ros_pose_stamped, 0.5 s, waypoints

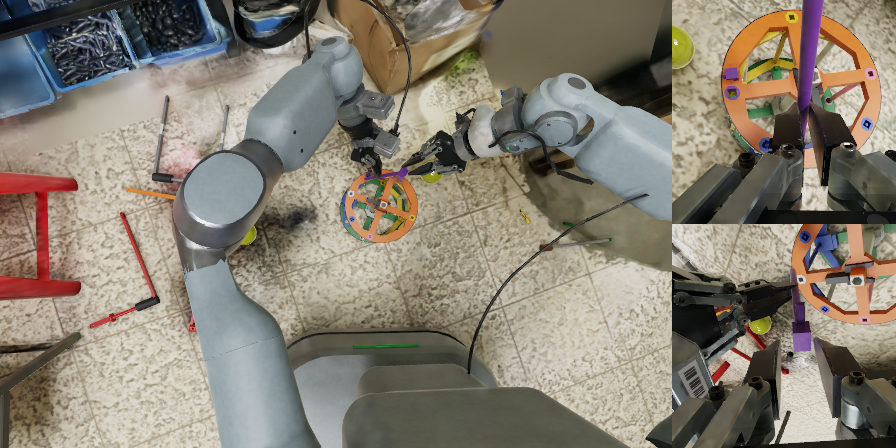R 446 -27 329, -17 57 -80, -58 -72 -38, 23. L 449 22 241, -48 -41 -77, -81 54 23, 7. Camera 293 200 1105, 5 -9 -100, -1 -100 9
right_pose: {position: {x: 0.4462, y: -0.0265, z: 0.3294}, orientation: {x: -0.911, y: 0.270, z: 0.173, w: 0.260}}
right_gripper: {position: 0.0231}
left_pose: {position: {x: 0.4489, y: 0.0223, z: 0.2408}, orientation: {x: 0.478, y: -0.811, z: 0.056, w: 0.332}}
left_gripper: {position: 0.0073}

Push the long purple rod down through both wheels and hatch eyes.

right_pose: {position: {x: 0.4438, y: -0.0219, z: 0.3188}, orientation: {x: -0.911, y: 0.271, z: 0.173, w: 0.259}}
right_gripper: {position: 0.0000}
left_pose: {position: {x: 0.4487, y: 0.0224, z: 0.2406}, orientation: {x: 0.478, y: -0.811, z: 0.057, w: 0.332}}
left_gripper: {position: 0.0000}
